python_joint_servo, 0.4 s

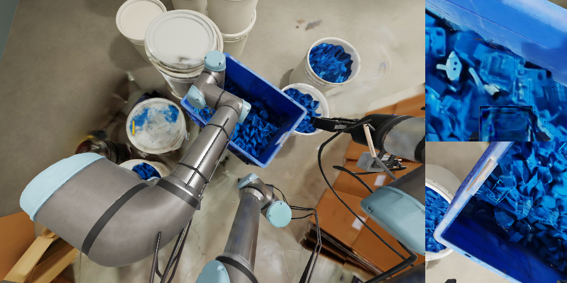R joints 45 -126 110 -95 -70 -40, 379 -289 927, 47 1 -88, 1 100 2, 87. L joints 62 -72 99 -112 -95 -16, 543 65 635, -11 -3 -99, 19 98 -6, 49. Camera 248 74 1308, 13 1 -99, 2 -100 -1
right.servo_j([0.790, -2.193, 1.920, -1.653, -1.222, -0.702])
right.gripper.move(0.087)
left.servo_j([1.087, -1.265, 1.729, -1.954, -1.656, -0.286])
left.gripper.move(0.049)

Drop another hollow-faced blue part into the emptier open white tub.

left.servo_j([1.211, -1.532, 1.789, -1.747, -1.640, -0.162])
left.gripper.move(0.035)
